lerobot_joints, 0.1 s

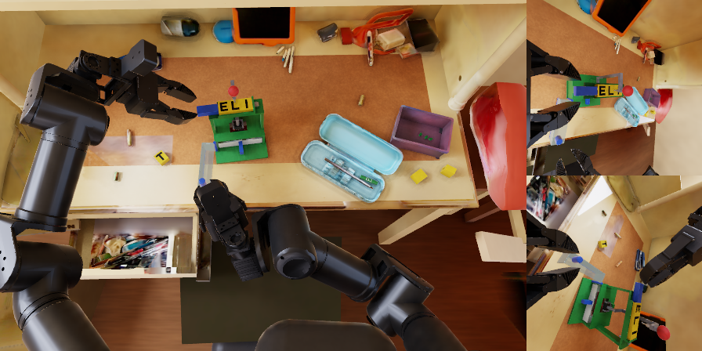R joints -33 -1 55 -111 -71 56 -69, 420 179 111, 72 39 -58, 47 -88 -1, 25. L joints -71 44 -53 -67 21 23 -82, 589 212 188, 8 -71 -70, -99 -11 0, 39. Camera 150 58 974, 33 -1 -94, -2 -100 0
{"right_j1.pos": -33.0, "right_j2.pos": -1.1, "right_j3.pos": 54.6, "right_j4.pos": -111.5, "right_j5.pos": -70.7, "right_j6.pos": 55.7, "right_j7.pos": -69.4, "right_grip.pos": 27, "left_j1.pos": -71.2, "left_j2.pos": 43.8, "left_j3.pos": -52.8, "left_j4.pos": -67.0, "left_j5.pos": 20.7, "left_j6.pos": 22.7, "left_j7.pos": -82.3, "left_grip.pos": 41}

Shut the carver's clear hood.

{"right_j1.pos": -33.4, "right_j2.pos": -1.0, "right_j3.pos": 55.0, "right_j4.pos": -110.0, "right_j5.pos": -69.4, "right_j6.pos": 54.7, "right_j7.pos": -67.8, "right_grip.pos": 27, "left_j1.pos": -71.2, "left_j2.pos": 43.8, "left_j3.pos": -52.8, "left_j4.pos": -67.0, "left_j5.pos": 20.7, "left_j6.pos": 22.7, "left_j7.pos": -82.3, "left_grip.pos": 43}
